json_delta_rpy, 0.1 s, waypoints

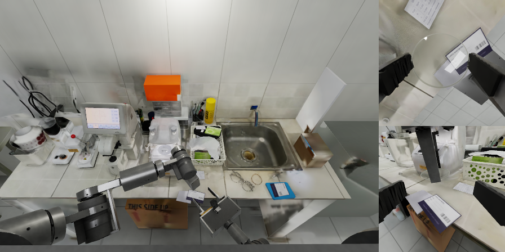R 424 -70 82, 80 57 -18, 58 -81 -1, 87. L 499 -1 74, 9 -13 -99, -81 -59 0, 72. Base. Camera 55 -1 937, 70 -1 -71, 0 -100 0

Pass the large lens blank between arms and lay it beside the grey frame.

{"right": {"position": {"x": 12.0, "y": 23.2, "z": -4.2}, "rotation": {"roll": 1.0, "pitch": -1.9, "yaw": 0.3}}, "left": {"position": {"x": -0.4, "y": 0.3, "z": -0.3}, "rotation": {"roll": 0.0, "pitch": 0.0, "yaw": -0.1}, "grip": 0.72}}
